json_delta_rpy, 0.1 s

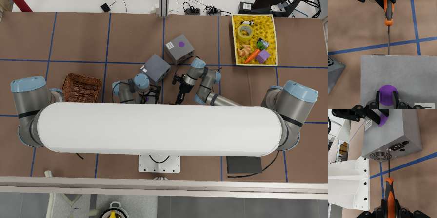R 286 -99 66, -64 39 -66, 68 -10 -72, 24. L 320 99 99, 1 0 -100, -99 17 -1, 27. Camera -147 -9 1627, 25 -1 -97, 1 -100 1

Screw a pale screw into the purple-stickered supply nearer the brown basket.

{"right": {"position": {"x": 0.3, "y": -0.5, "z": 2.4}, "rotation": {"roll": -1.2, "pitch": -6.9, "yaw": 0.1}, "grip": 0.00}}
